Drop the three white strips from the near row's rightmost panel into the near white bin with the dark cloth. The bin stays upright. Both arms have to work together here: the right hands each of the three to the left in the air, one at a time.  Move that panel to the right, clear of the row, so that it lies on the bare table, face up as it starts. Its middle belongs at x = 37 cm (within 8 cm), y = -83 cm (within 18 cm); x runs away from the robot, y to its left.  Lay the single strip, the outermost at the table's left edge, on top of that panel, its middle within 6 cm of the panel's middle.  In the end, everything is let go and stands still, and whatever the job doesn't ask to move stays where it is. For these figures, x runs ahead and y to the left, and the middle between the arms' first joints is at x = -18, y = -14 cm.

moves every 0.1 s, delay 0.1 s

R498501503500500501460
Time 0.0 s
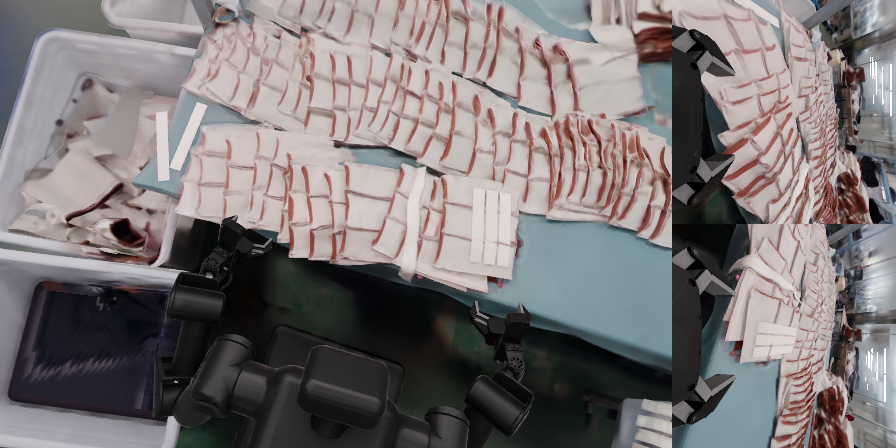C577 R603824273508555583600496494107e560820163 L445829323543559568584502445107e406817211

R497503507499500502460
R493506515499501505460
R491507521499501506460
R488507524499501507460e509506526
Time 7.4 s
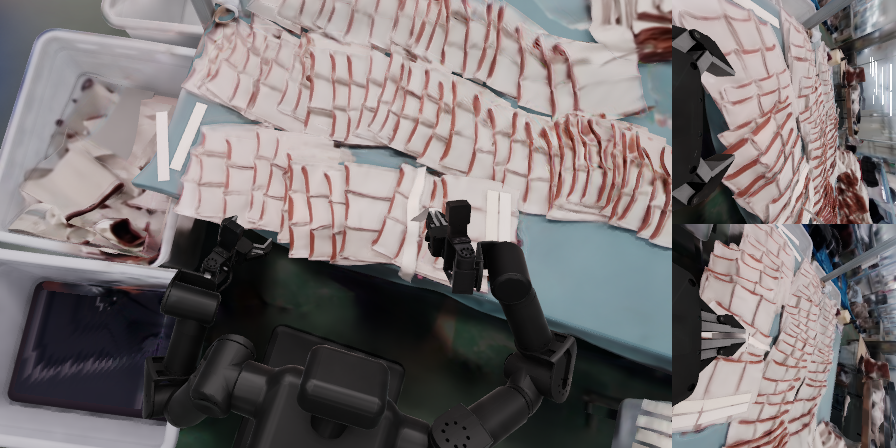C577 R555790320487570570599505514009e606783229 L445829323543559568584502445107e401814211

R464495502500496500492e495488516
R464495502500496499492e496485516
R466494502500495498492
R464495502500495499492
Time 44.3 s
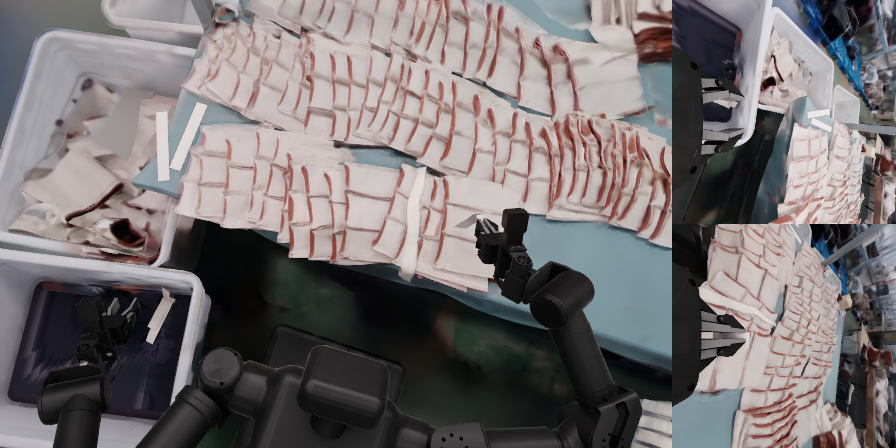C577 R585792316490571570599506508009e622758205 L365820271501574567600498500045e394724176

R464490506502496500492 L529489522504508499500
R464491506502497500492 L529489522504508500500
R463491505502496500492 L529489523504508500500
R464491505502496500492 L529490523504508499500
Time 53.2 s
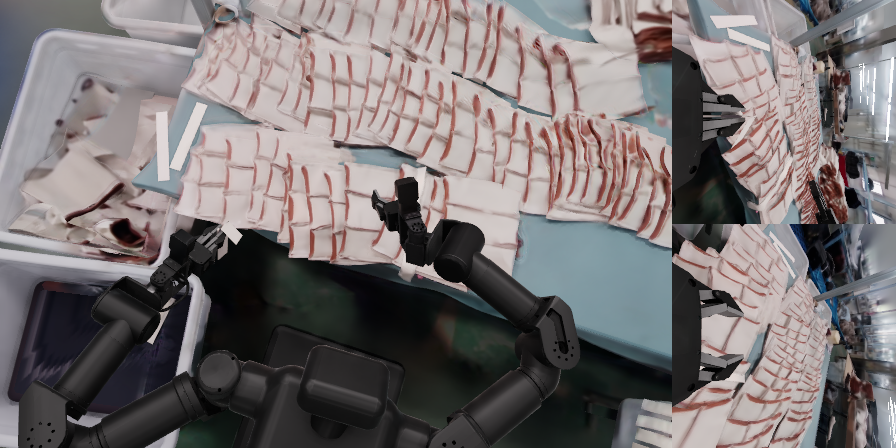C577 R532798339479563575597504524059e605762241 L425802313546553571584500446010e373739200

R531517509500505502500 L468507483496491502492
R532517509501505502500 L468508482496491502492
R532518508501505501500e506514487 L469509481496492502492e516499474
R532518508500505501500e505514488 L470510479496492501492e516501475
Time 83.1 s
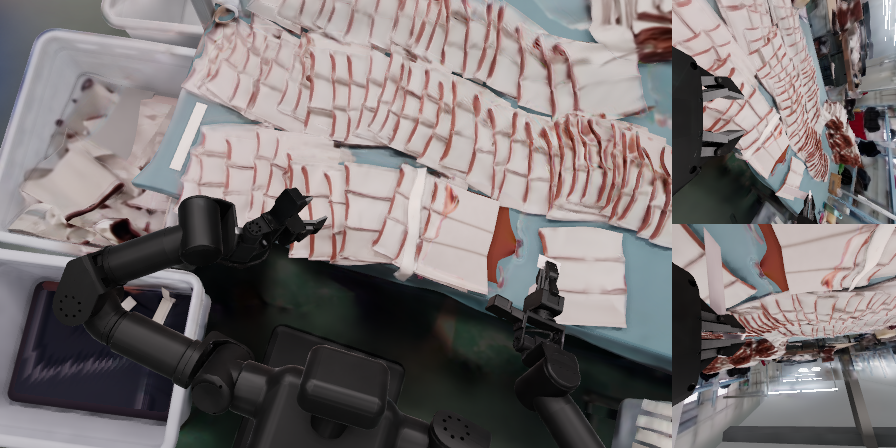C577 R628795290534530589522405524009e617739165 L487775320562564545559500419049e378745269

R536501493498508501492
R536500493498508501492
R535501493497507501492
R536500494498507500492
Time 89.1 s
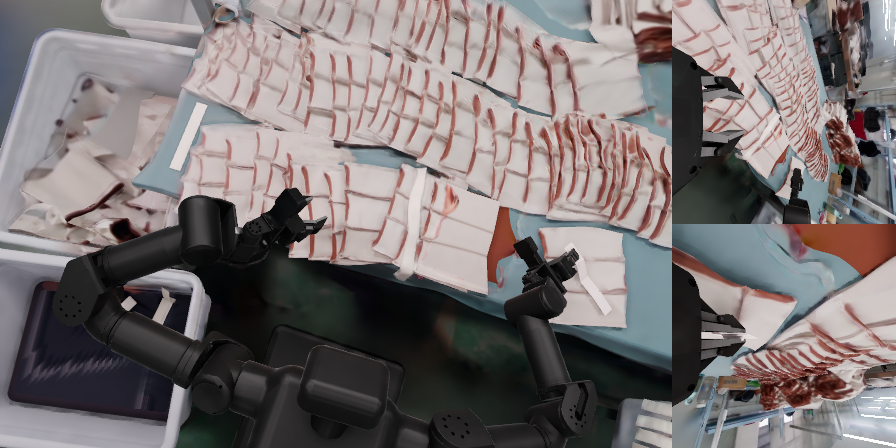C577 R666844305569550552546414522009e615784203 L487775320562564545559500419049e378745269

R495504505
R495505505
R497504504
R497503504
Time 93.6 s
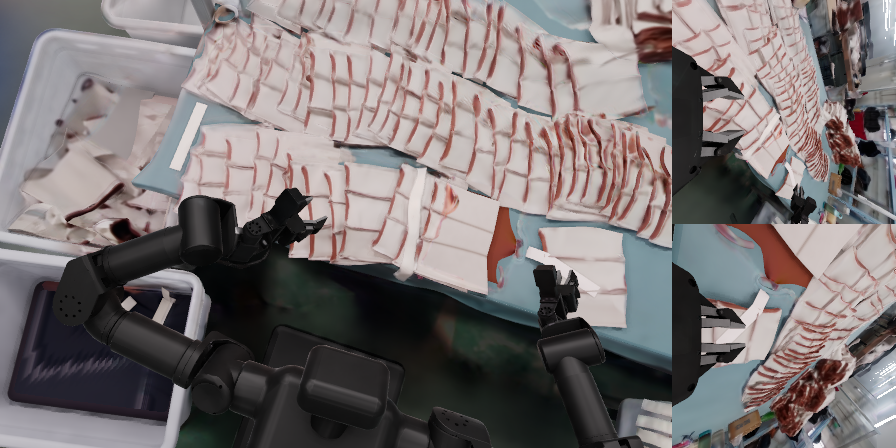C577 R653828288550559564580440493024e622755178 L487775320562564545559500419049e378745269

R521513482504511513500
R520513483504510513500
R520512483505510513500
R520513482505510513500
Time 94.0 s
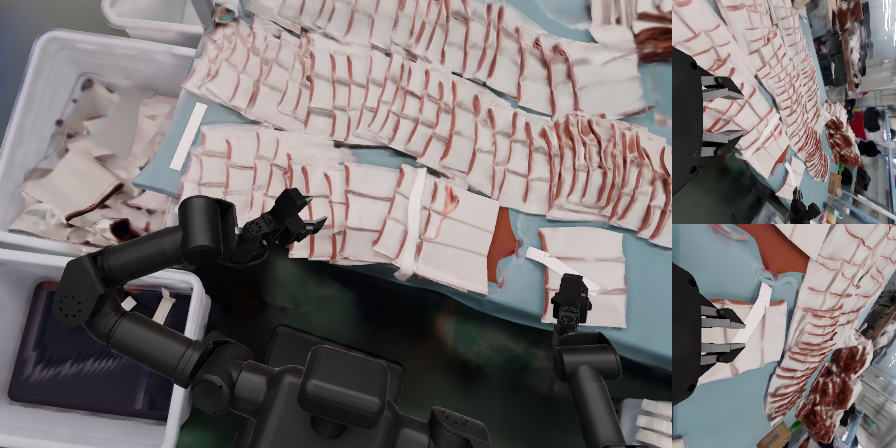C577 R660832282546564561588459477024e622752176 L487775320562564545559500419049e378745269

R520513482505510513500
R520513483505510513500
R520513483505510513500
R519512483504510512500
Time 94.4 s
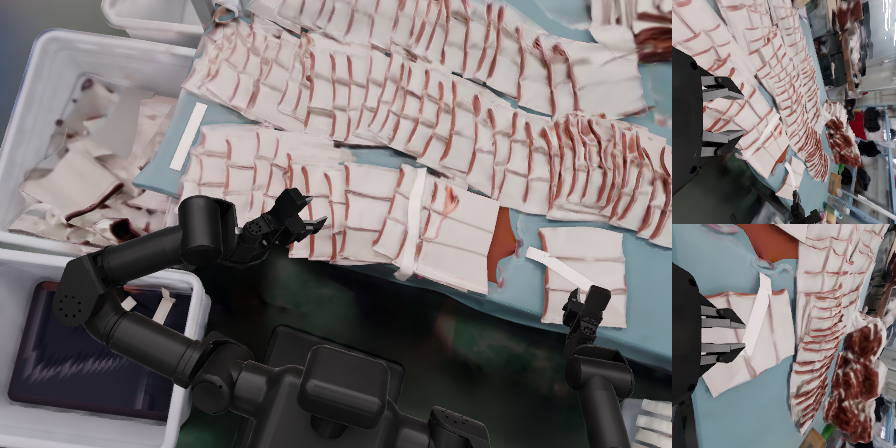C577 R667837276542567561590477463024e621750175 L487775320562564545559500419049e378745269

R517511485503509511500
R513508489503506508500
R510506492503505506500
R507507492502504506500
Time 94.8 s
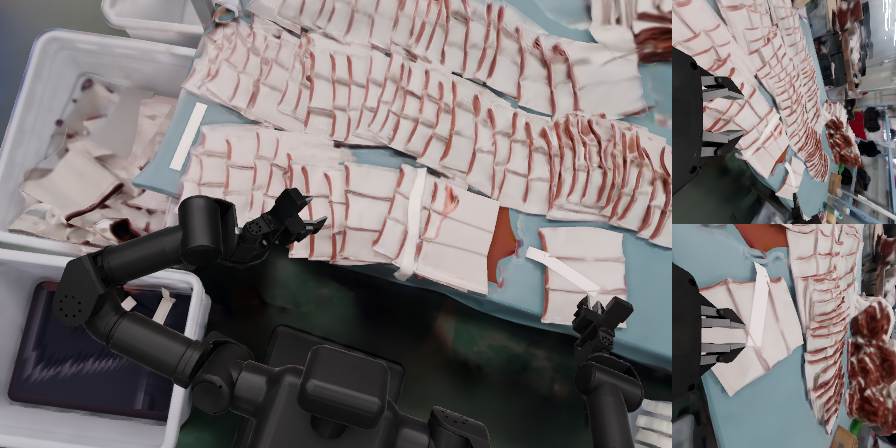C577 R674840271539570560587495450024e621751175 L487775320562564545559500419049e378745269

R506506494502503505500
R505505495501503504500
R504505495501503504500
R503504496501502503500
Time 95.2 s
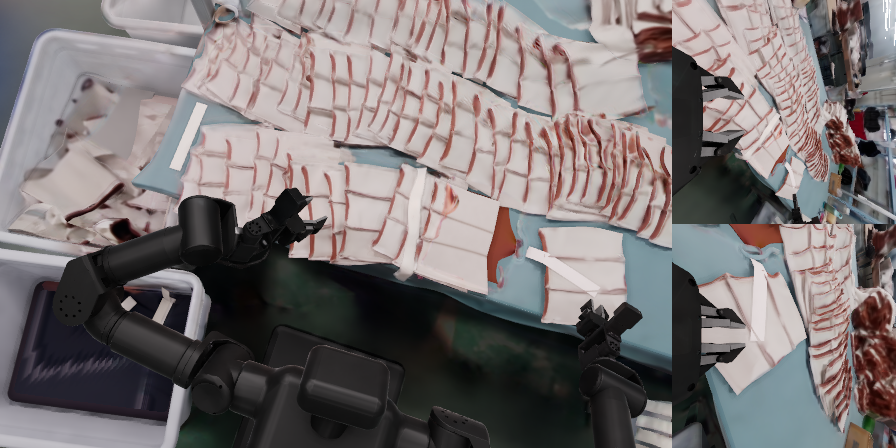C577 R676842268537571560584502446024e621751175 L487775320562564545559500419049e378745269

R503503497501502502500
R503504497501502503500
R503504496501502503500
R502504497
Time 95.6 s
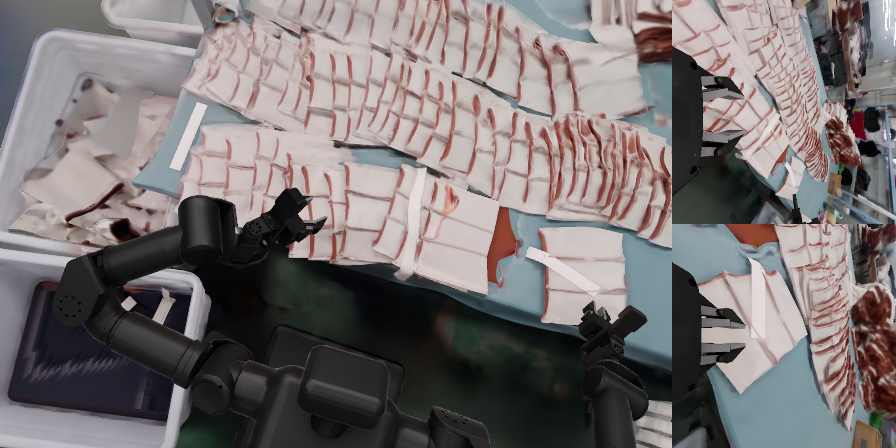C577 R678843267536571561582506444024e621752175 L487775320562564545559500419049e378745269

R500502498
hold
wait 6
R503502505
R506504510
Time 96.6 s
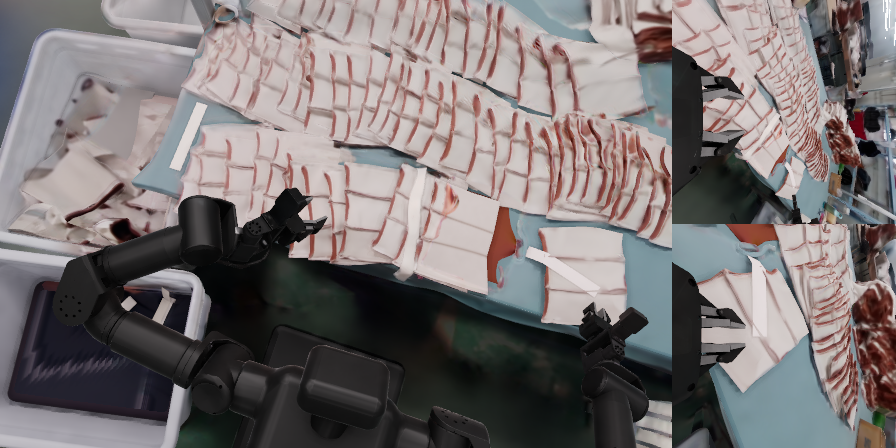C577 R678844267536571560582507443024e621753176 L487775320562564545559500419049e378745269

R510506519499500499500
R514507524
R510502519
R509501516501502499500
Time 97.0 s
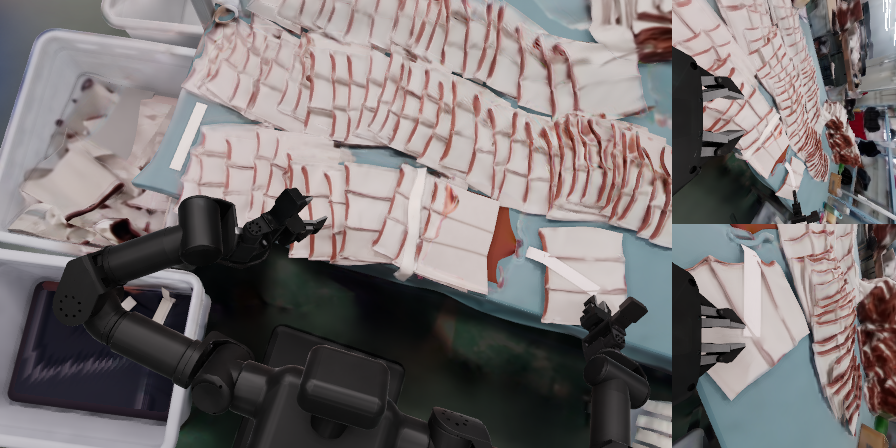C577 R681847272536573559582505444024e621761179 L487775320562564545559500419049e378745269

R510503516
R507504517
R507500512501500499500
R506501509
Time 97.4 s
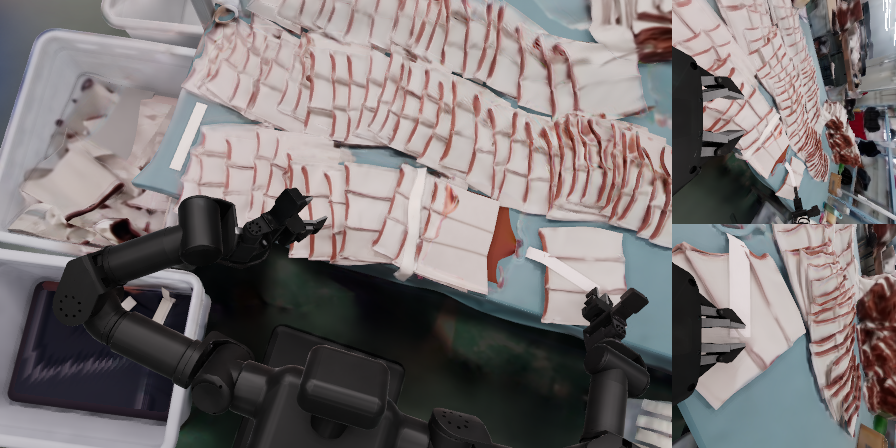C577 R684849277537572558582504443024e621768184 L487775320562564545559500419049e378745269

R504504507
R503504506
R503503505
R502502503
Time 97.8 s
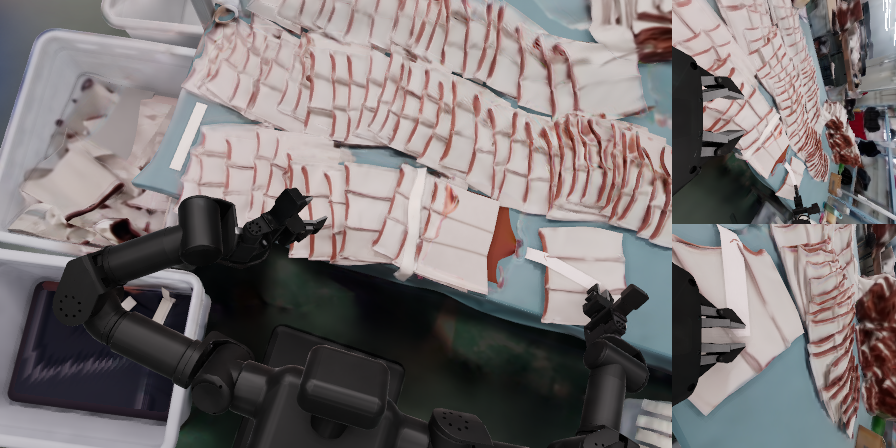C577 R686851280538571559582504443024e620771187 L487775320562564545559500419049e378745269

R500504502
R500505501
R500506501
R500506501499500500476
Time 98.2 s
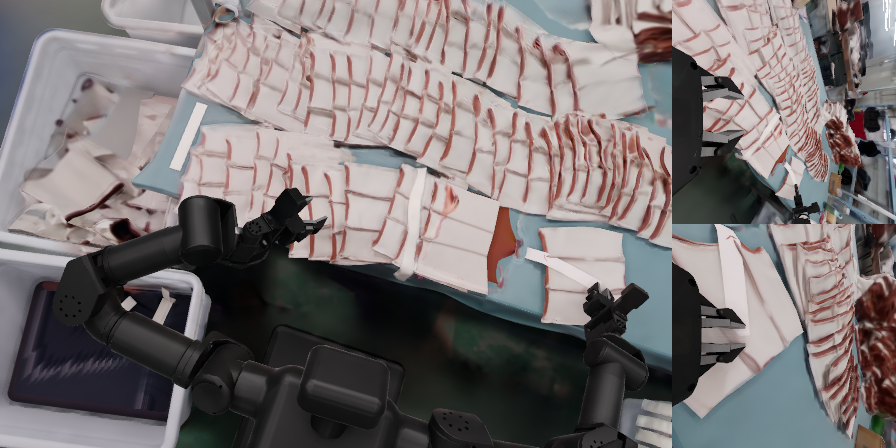C577 R687851281538571559582504443024e620772188 L487775320562564545559500419049e378745269

R499506500498500500476
R497506499498500501486
R497506498499500501492
R497506498499500501492
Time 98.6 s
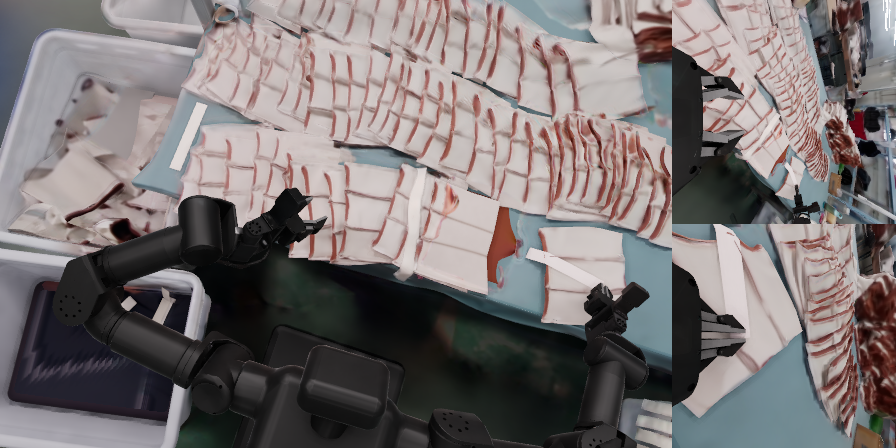C577 R688851282539571559582503442009e620773189 L487775320562564545559500419049e378745269

R497506498499500501492
R497506499
R497505499
R497505499
R497505498
R497505498
R497505498
R497505498
R497505498
R497505498
R497505498
R498502498
R498499498
R502496496
R507493496
R516494494
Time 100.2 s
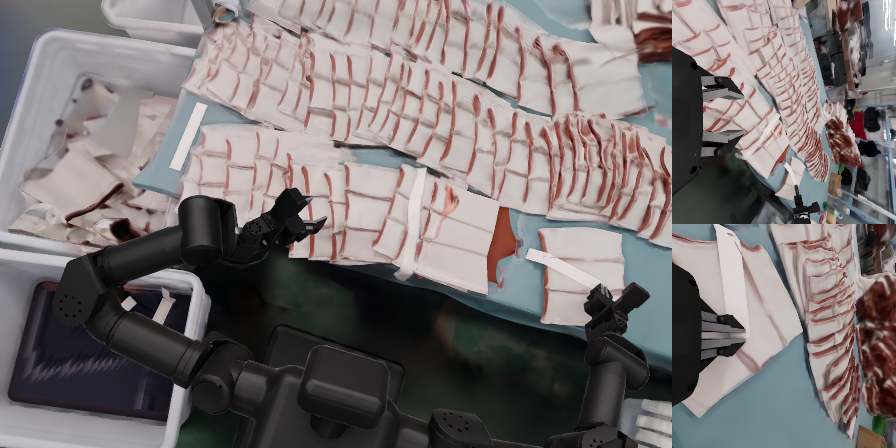C577 R687851281538572559582504443009e620772189 L487775320562564545559500419049e378745269

R522494492
R521496493
R518496496
R515496498
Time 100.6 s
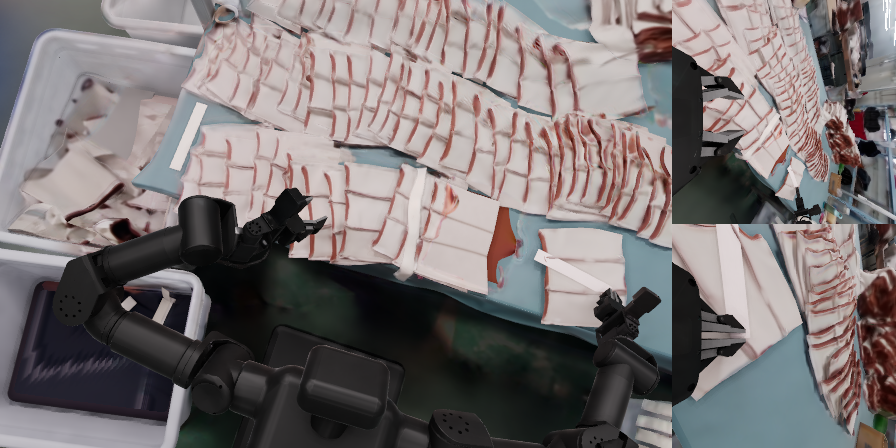C577 R694851277537573558582503443009e620773191 L487775320562564545559500419049e378745269

R512497498
R510498498
R508498499
R508498499
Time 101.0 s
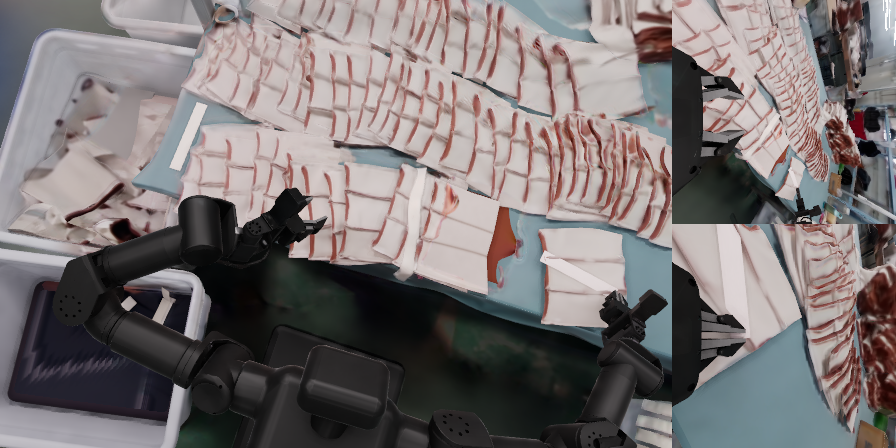C577 R698851276537572558582504443009e620774193 L487775320562564545559500419049e378745269

R507498500
R507499499
R507500499
R506500499
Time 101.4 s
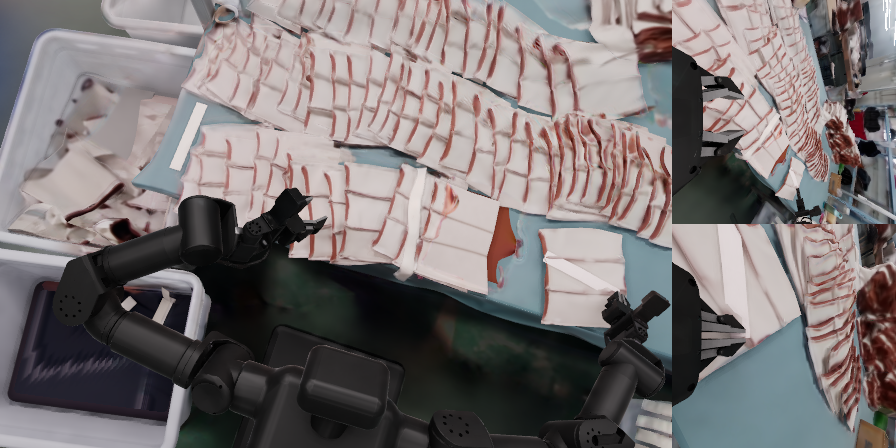C577 R700852276537572558582504443009e619775195 L487775320562564545559500419049e378745269

R504499500
R502499500
R501499500
hold
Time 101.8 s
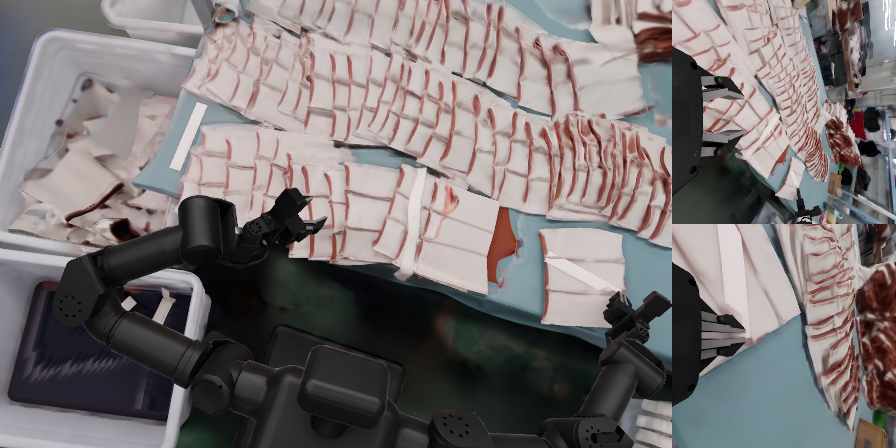C577 R701852276538572558582504443009e619775196 L487775320562564545559500419049e378745269

R501499499
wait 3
R501499500500500500514
R501498500500500500514
R501498500500500500511
R500497502
R499493501
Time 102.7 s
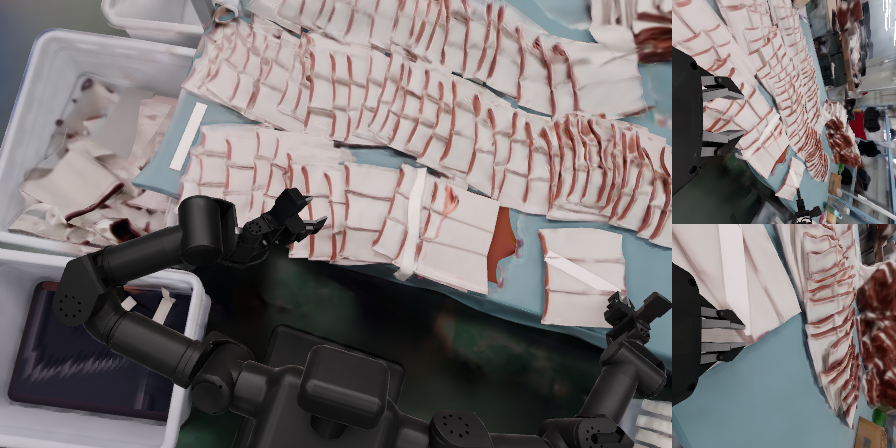C577 R701852275538572558582503442021e619775195 L487775320562564545559500419049e378745269

R498489500
R497480495
R494473492
R489466486500500499529
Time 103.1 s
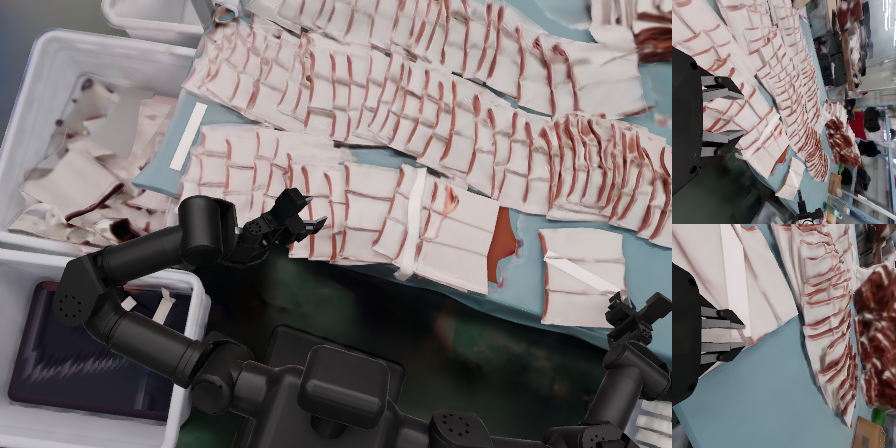C577 R699847274538572558581504442021e620770190 L487775320562564545559500419049e378745269

R482464481500499499529
R479463477499499499519
R478464476
R482473481
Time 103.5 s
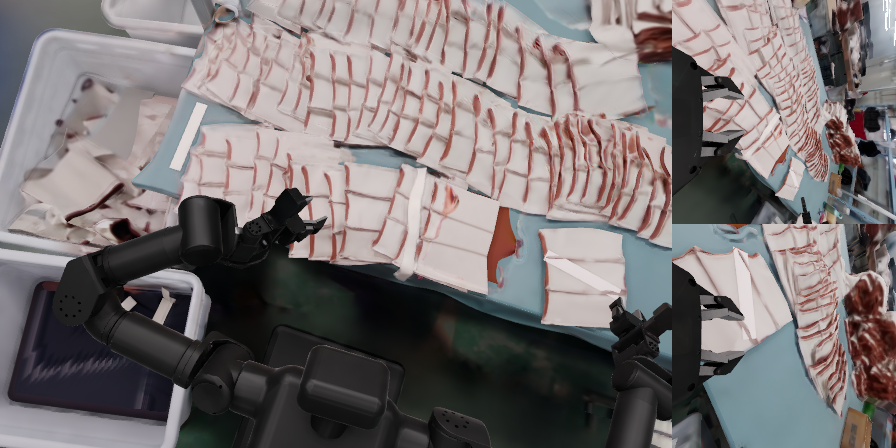C577 R694833268538571558581504441049e622756178 L487775320562564545559500419049e378745269

R487480485
R492491492
R499496498
hold
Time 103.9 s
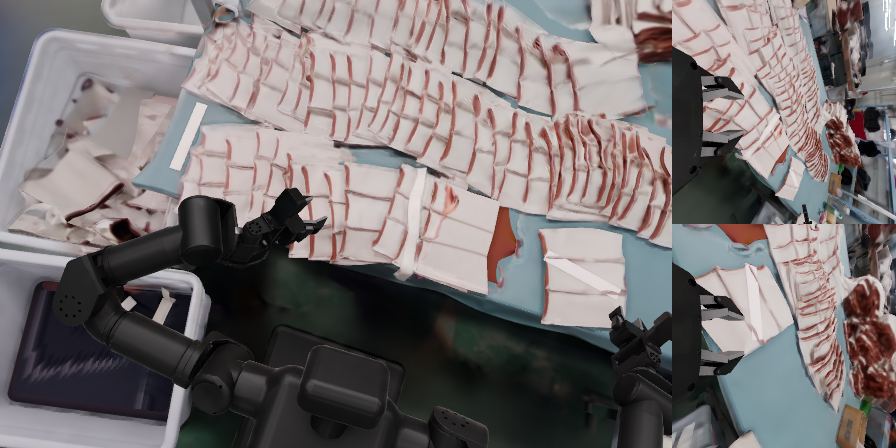C577 R688825261538572557581503442049e620741172 L487775320562564545559500419049e378745269

R500498502
R501498501
R501498501
R500498502
R500498501
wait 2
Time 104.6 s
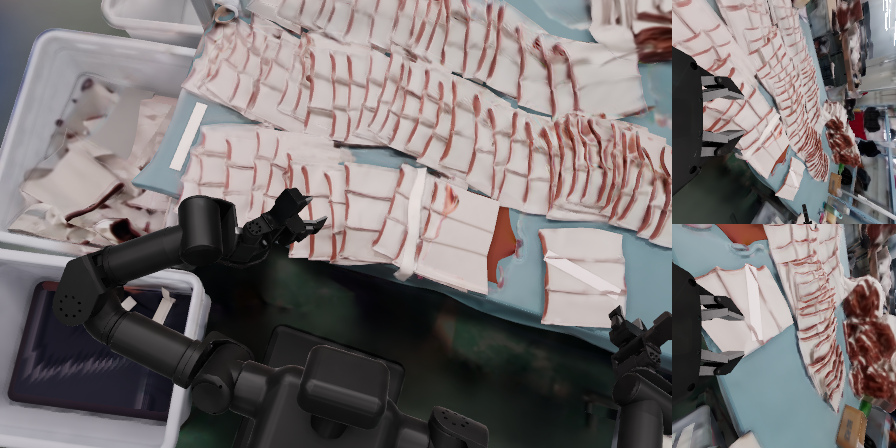C577 R688825262538572558581503442049e620741172 L487775320562564545559500419049e378745269

hold
hold
hold
hold
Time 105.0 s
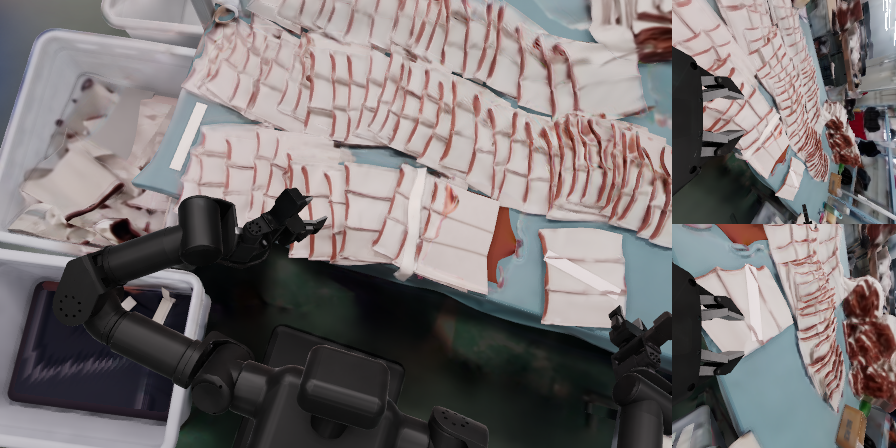C577 R688824262538572558581503442049e620741172 L487775320562564545559500419049e378745269

hold
hold
hold
hold
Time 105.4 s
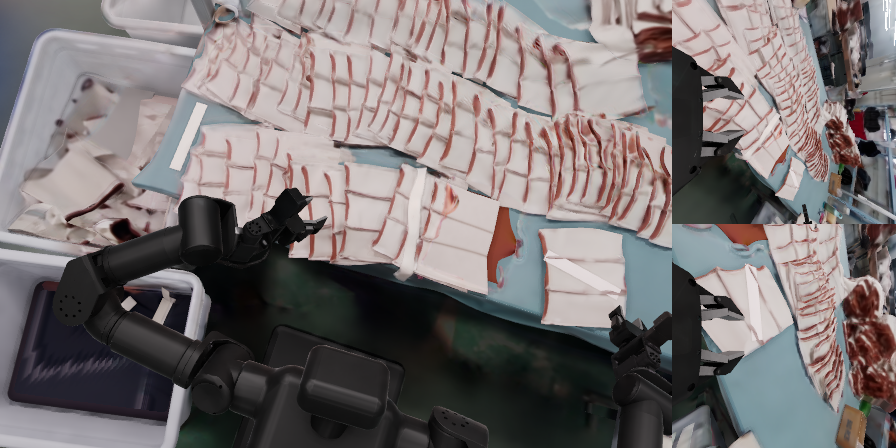C577 R688824262538572558581503442049e620741172 L487775320562564545559500419049e378745269

hold
hold
hold
hold
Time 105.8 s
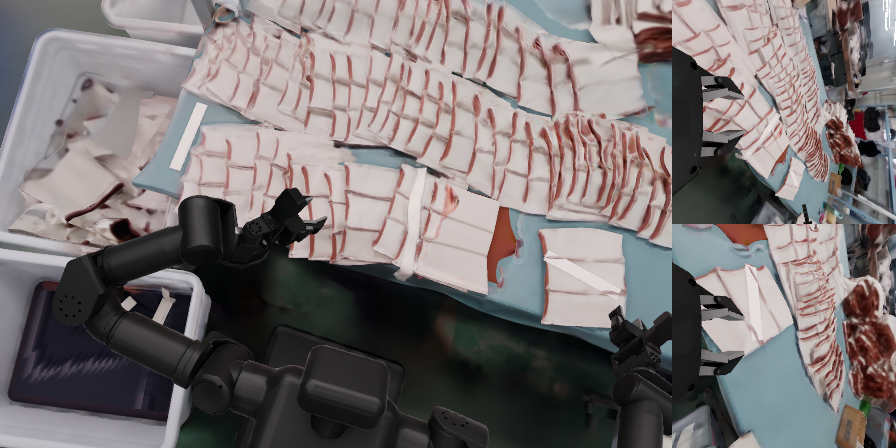C577 R688824262538572558581503442049e620741172 L487775320562564545559500419049e378745269

done
